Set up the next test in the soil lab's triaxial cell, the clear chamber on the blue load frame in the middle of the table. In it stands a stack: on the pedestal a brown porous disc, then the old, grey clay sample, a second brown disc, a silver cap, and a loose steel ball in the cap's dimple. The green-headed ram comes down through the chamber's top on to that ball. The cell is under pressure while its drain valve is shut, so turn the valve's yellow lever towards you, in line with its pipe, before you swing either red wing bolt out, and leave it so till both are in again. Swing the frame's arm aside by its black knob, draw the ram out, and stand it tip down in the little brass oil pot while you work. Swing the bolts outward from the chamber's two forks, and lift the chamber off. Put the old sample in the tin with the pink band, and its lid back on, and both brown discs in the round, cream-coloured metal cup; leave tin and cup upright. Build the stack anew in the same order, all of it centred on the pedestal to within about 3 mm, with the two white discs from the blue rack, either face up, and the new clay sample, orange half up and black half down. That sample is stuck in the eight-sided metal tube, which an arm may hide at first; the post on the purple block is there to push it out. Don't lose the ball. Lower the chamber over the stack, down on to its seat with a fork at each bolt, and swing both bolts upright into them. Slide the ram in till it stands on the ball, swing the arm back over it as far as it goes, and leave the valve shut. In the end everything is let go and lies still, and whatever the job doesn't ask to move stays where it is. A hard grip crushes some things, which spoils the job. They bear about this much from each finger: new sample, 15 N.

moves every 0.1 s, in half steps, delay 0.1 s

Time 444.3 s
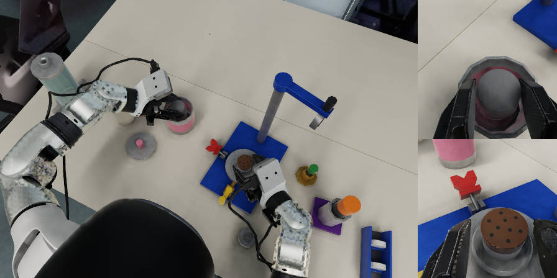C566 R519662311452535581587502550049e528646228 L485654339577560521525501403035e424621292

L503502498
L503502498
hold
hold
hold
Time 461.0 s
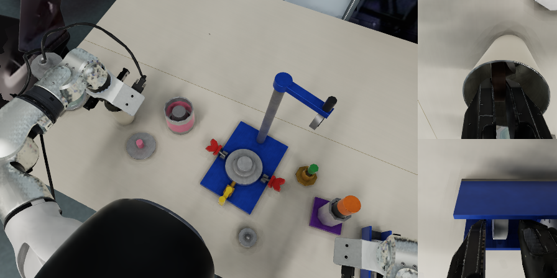C566 R584669256526596493524501597026e556610216 L449658342509598518449520416010e424607295

hold
hold
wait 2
R500500500500502500494 L500502500500502500514
R498500501500502500494 L500500500500502500507
R498500501500502500487
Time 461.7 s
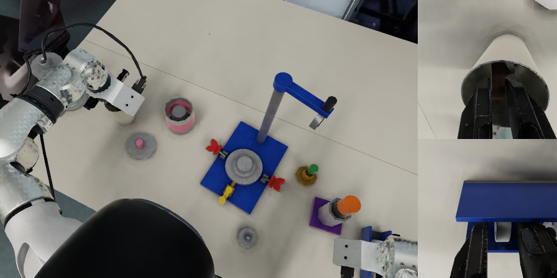C566 R584669256526596492525501597022e556610216 L448659342508598518449520417016e424607295

R498500501500500500488
R498502501500500500491
R498500501500500500494
R500500500500500500495
R500480500500500500495 L498474497
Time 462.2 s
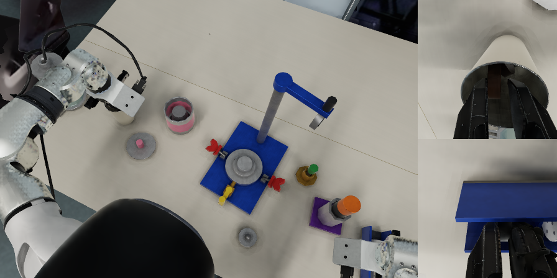C566 R584669256526596493525501597010e556610216 L448659342508598518448520417017e424607295

R500458500500500500504 L495448491
R500440500 L498428492
R498436501 L506424494
R480452510511512507500 L521450485497508488500
R460468520520522514500 L532476471494518483500
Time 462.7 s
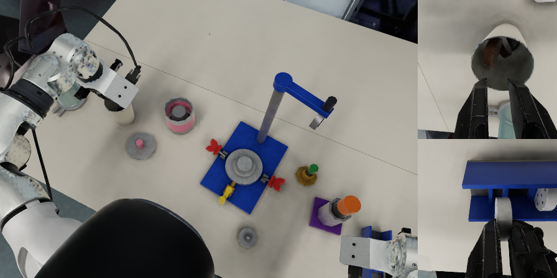C566 R584660256526596493526500597010e556606215 L448647341508598519448520417017e423603294

R450476526527532517500 L543492462493524476505
R449476524528534518500 L550492462493528474505
R449476524529536517500 L550490462493526474507
R451476528532536518500 L551490464493528474500
R452474532533536515500e498484489 L550488462493528474505
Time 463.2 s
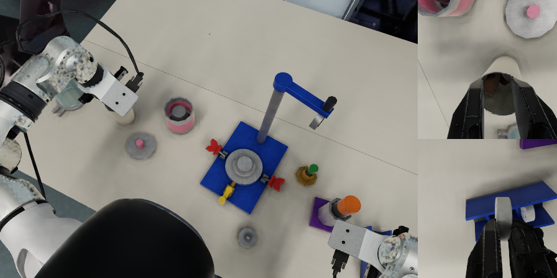C566 R574655260514599506547488587010e556604212 L455645334525596511438524426024e421602292

R452474529531536516500e498486492 L548490464493526474500
R451476528531536516500 L550488462492526472505
R449480524529536517500 L548488464492526472500
R453474527527530521500 L548488464493528474505
R451474528526524527500 L549488461493528474500
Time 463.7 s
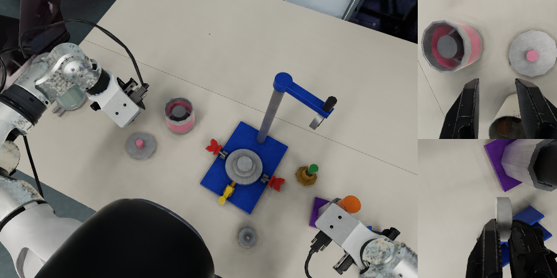C566 R563651266506597525570478568010e556603210 L463644326542591499429532437031e420602292

R451474528524516535500 L547488462493526474505
R451474528521510539500 L547488462492526472500
R451474530521504541500 L547488462492526472505
R452476529522504543500 L547486462492526472500
R451478528522506543500 L544486464493524474505
